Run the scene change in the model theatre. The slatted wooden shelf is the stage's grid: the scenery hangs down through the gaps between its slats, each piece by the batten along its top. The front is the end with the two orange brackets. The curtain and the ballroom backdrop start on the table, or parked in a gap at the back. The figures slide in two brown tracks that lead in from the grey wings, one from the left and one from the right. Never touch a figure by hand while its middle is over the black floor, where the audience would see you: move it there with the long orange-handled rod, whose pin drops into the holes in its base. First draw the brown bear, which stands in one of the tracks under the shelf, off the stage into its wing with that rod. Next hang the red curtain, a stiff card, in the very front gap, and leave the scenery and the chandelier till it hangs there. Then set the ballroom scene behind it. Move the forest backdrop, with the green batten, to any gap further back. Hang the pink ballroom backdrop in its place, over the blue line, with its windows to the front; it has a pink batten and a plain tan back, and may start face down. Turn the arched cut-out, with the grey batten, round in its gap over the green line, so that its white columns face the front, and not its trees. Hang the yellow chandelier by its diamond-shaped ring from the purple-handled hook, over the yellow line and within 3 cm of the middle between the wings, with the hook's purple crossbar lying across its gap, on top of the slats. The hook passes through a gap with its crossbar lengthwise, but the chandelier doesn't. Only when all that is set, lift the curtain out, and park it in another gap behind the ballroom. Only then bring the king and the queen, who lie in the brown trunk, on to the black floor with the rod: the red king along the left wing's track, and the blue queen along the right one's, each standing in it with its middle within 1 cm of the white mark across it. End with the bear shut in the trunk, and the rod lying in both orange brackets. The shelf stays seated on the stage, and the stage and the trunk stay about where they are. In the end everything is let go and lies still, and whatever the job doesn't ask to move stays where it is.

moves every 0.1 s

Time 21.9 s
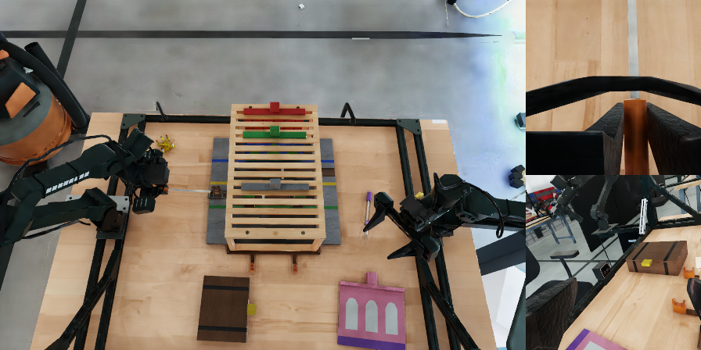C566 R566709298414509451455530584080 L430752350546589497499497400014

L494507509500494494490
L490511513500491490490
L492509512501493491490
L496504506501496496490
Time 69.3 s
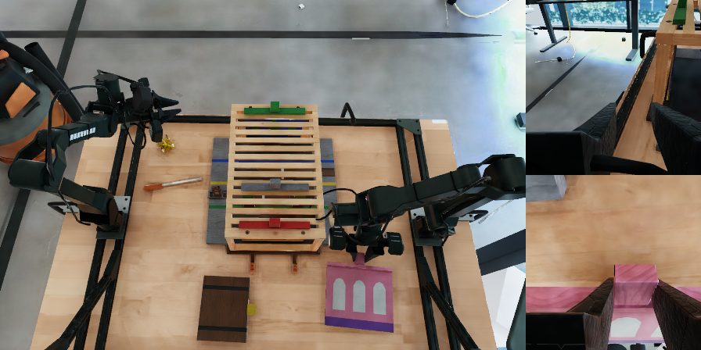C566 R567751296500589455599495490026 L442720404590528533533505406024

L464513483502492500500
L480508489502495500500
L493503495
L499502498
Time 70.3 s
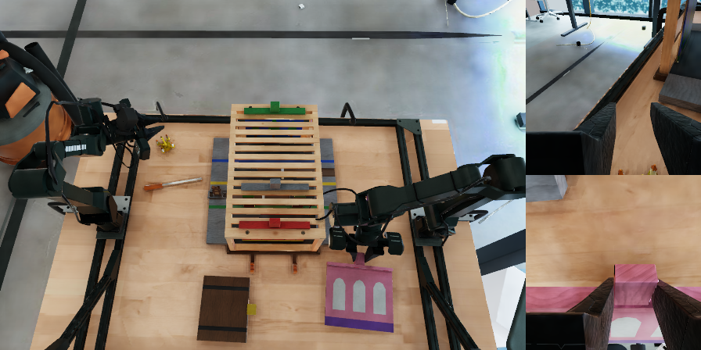C566 R567751296500589455599495490026 L424737396582534546548502412024

L464569469487487506500
L485531483494494503500
L498506496
hold
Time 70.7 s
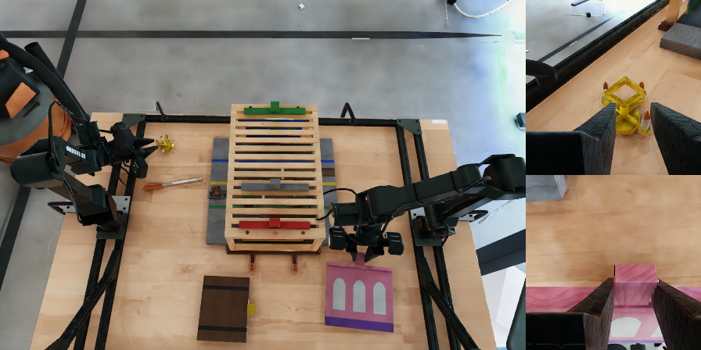C566 R567751296500589455599495490026 L418749390577541549555498416024

hold
hold
R497489501504497503490
R494463504515490511490
R495439507523485518490
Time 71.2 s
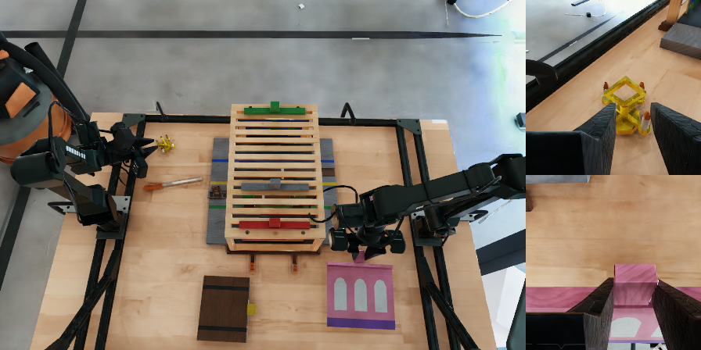C566 R566742297495594467600505499026 L418749390577541549555498416024

R501445508520488515490
R502472504509494507490
R501494501502498502490
hold
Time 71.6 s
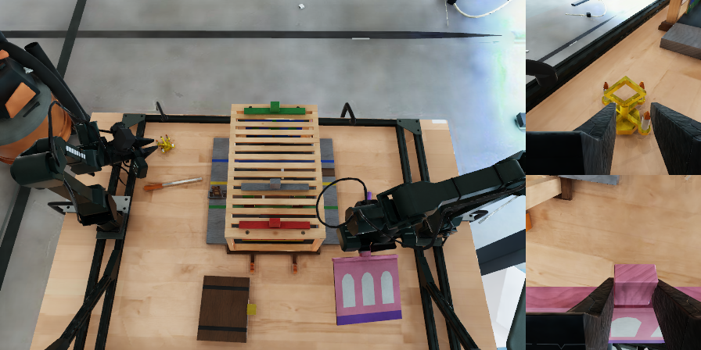C566 R566731298488597478599514509026 L418749390577541549555498416024

hold
hold
R495495502502501502490
R484480510505502509490
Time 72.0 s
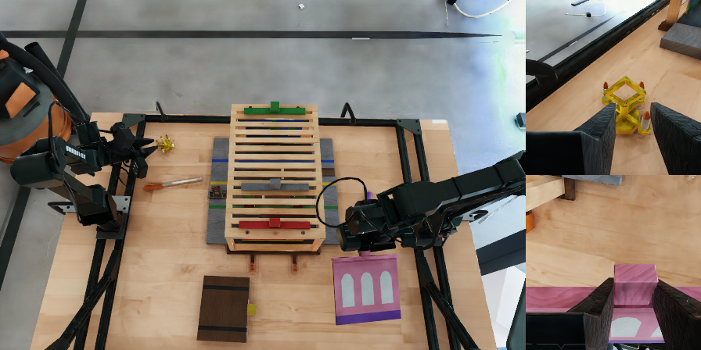C566 R565730299485597480598516508026 L418749390577541549555498416024

R470459521509503517490
R464439532514505523490
R465423540517508527490
R474413545518510528490
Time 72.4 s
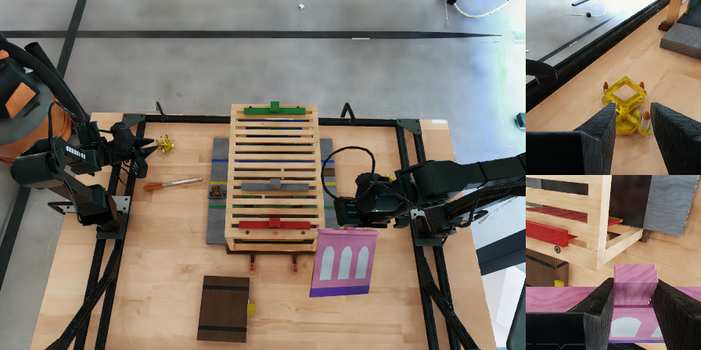C566 R552705312455589501589545507026 L418749390577541549555498416024

R486411547518512526490
R498418543516512523490
R505434535513511518490
R506459522508507511490
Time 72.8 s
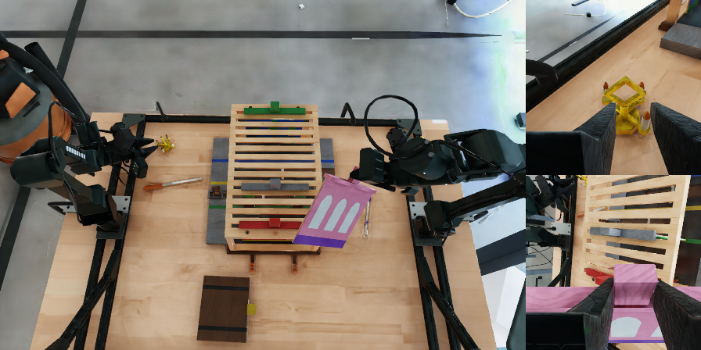C566 R550676328434570527574567507026 L418749390577541549555498416024

R503484509503503504490
R501497502
hold
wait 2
R497498503502501500490
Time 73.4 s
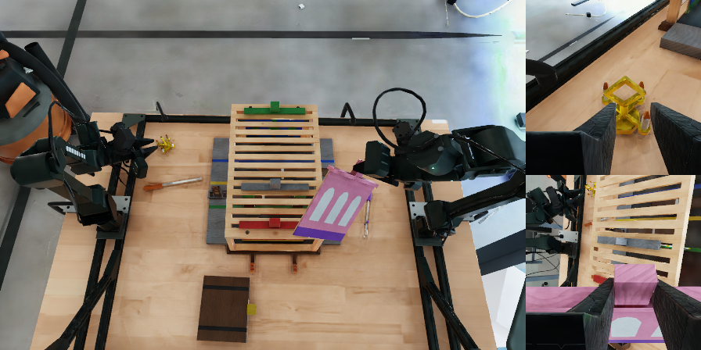C566 R551673329433569529573568507026 L418749390577541549555498416024

R491494511505504498490
R482491522510508496490
R475488534514512494490
R470487543517514491490
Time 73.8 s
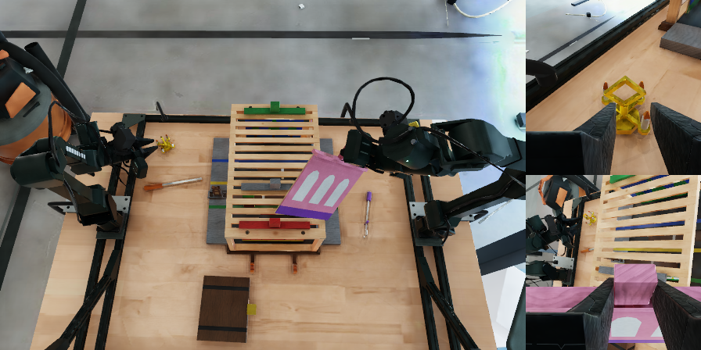C566 R543670340443567546578562508026 L418749390577541549555498416024

R469488550519516489490
R469491555520516487490
R471494556520516486490
R475497555519516485490
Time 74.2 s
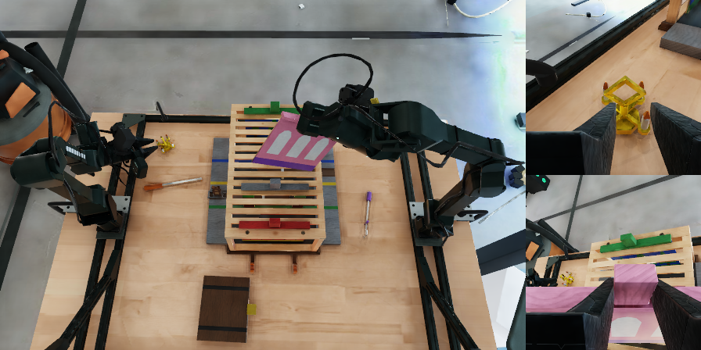C566 R531667362468560573590543504026 L418749390577541549555498416024

R480500550517514486490
R485503542514511487490
R490503532511509490490
R495502520506506494490
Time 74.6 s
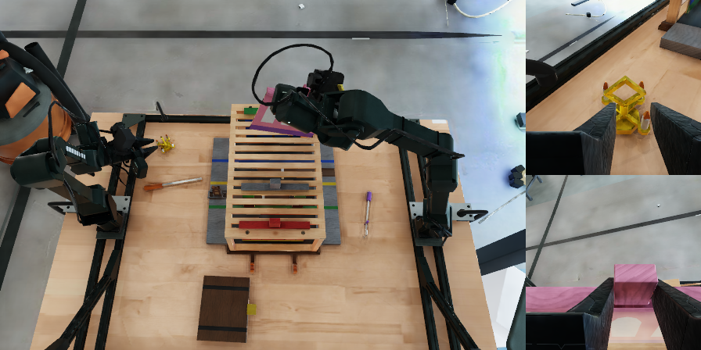C566 R526669378489550586596528496026 L418749390577541549555498416024

R498501509503502497490
hold
hold
hold
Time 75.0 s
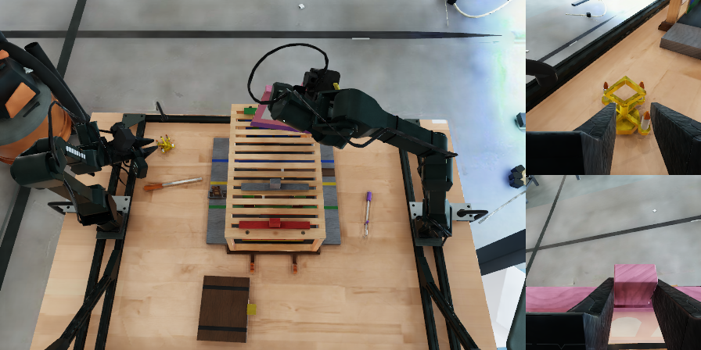C566 R526669379491549587597525496026 L418749390577541549555498416024

hold
R497505499500501499490
R495510500500501497490
R493513500500501496490
R492513500500500496490
